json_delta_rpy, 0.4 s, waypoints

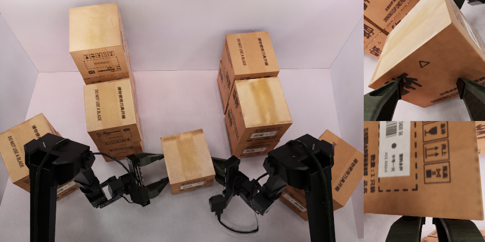R 325 -84 72, 70 64 -32, 36 7 93, 6. L 299 58 71, 46 -84 -27, -72 -18 -67, 69. Camera 11 1 985, 44 0 -90, 0 -100 0

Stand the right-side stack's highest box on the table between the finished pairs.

{"right": {"position": {"x": -7.9, "y": -1.5, "z": -5.2}, "rotation": {"roll": 0.4, "pitch": 0.6, "yaw": 2.6}, "grip": 0.08}, "left": {"position": {"x": -15.8, "y": 1.2, "z": -13.0}, "rotation": {"roll": 0.2, "pitch": 1.9, "yaw": -0.9}}}
